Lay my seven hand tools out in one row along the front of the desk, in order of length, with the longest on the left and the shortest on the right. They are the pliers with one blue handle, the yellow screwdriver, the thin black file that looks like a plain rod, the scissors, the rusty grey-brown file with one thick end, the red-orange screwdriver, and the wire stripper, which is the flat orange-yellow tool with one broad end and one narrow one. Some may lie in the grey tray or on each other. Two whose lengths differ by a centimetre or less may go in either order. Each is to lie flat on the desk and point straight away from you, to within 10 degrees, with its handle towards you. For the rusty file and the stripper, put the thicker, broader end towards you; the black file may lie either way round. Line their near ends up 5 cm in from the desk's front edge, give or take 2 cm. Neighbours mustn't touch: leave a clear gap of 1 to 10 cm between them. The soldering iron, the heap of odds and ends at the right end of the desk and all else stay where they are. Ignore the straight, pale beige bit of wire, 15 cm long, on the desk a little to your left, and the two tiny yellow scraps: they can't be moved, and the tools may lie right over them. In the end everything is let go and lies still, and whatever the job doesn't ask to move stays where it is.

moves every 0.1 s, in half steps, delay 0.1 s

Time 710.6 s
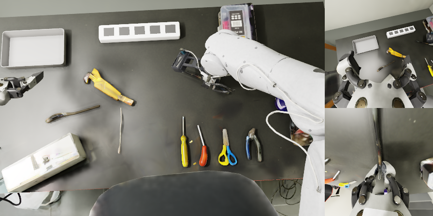C578 R533737323501600501548499588010e567621275 L406666312521559578597496477121e391680201

R500458504e523480494
R502480504e518496497
R500496500
hold
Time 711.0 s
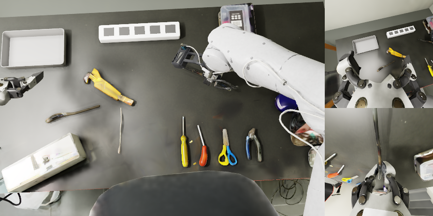C578 R533732324501600501548498588010e569618274 L406666312521559578597496477121e391680201

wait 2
R495500494500502500492
R487500489500506500492
R455498466500518500492
R426498448500526500492
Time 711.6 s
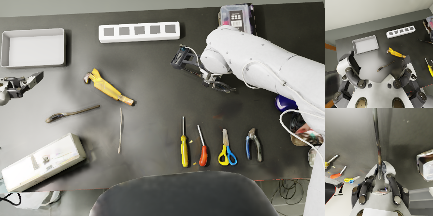C578 R530732321502600502555497583010e568618274 L406666312521559578597496477121e391680201

R403498430498528502492
R399498428500534500492
R396498423500534500492e473524506
R392500421498532502491e473536506
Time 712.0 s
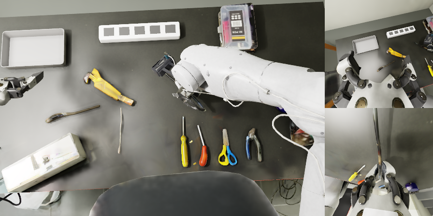C578 R513731309503600502573497568010e563618275 L406666312521559578597496477121e391680201

R390502417496534504492
R392502419498534502492
R394502419500534502492
R392502419500534502491
